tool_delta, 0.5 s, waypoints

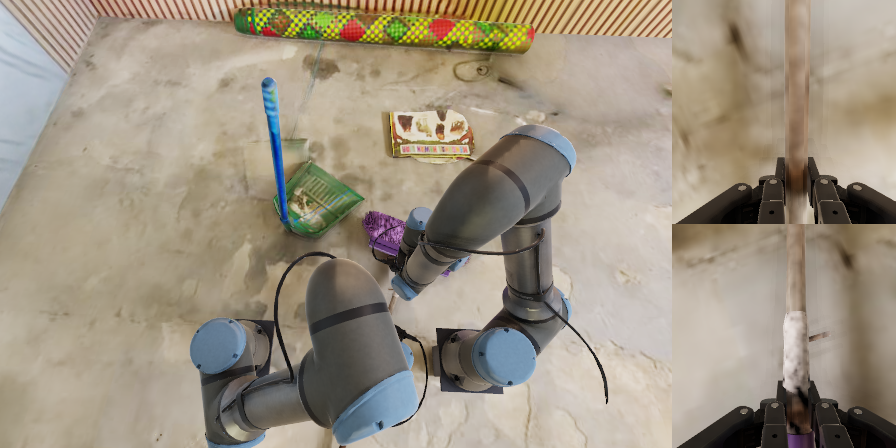R 230 1140 298, -5 95 -32, -92 7 38, 20. L 123 1150 43, -6 100 6, 93 8 -37, 20. Camera 1183, 0 92 40, 100 0 0

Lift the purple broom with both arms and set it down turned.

R499500502500500500539 L500500501500500500539
